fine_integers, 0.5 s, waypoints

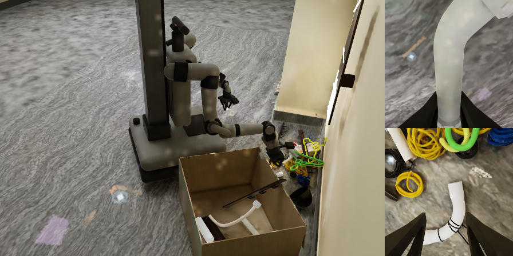R 486 -336 93, 33 2 -94, -8 -100 -5, 45. L 439 284 90, 0 -9 -100, -97 -26 3, 22. Base. Camera -381 -1557 1297, 25 79 -56, 95 -30 0
48591,-33597,9323,-30540,1421,-5248,4521,43921,28390,8981,24333,-18619,816,2224,0,0,0

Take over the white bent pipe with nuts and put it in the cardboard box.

47428,-26830,18874,-26975,-206,-6787,4562,44519,19343,17758,23365,-14109,3179,0,-37,32,0
